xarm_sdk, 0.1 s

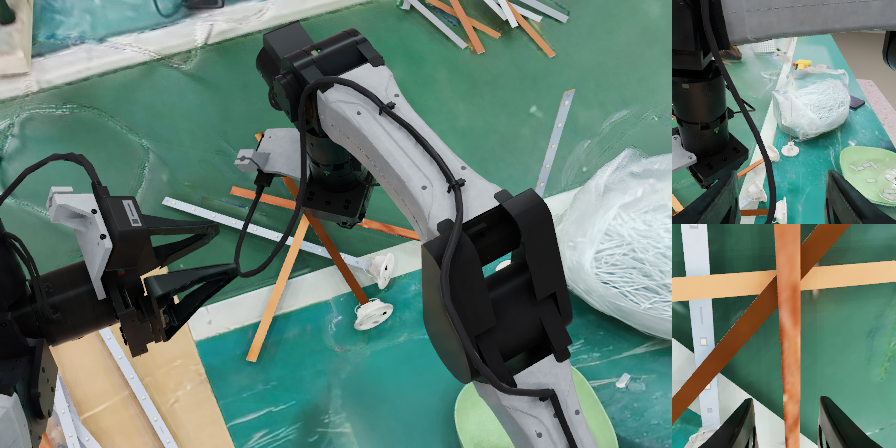R 499 -155 56, 7 -11 -99, 80 -59 13, 32. L 380 2 241, 11 -99 -8, -99 -12 6, 43. Camera 2 4 848, 51 -15 -84, -32 -95 -3
right.set_servo_cartesian([499.4, -155.1, 56.4, 172.8, 2.5, 53.2])
right.set_gripper_position(275)
left.set_servo_cartesian([380.4, 2.4, 240.9, 144.6, -84.2, -48.1])
left.set_gripper_position(375)

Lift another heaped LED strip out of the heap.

right.set_servo_cartesian([499.4, -162.7, 51.3, 172.2, 3.5, 53.5])
right.set_gripper_position(267)
left.set_servo_cartesian([371.1, 4.2, 256.5, 163.6, -86.5, -70.5])
left.set_gripper_position(383)
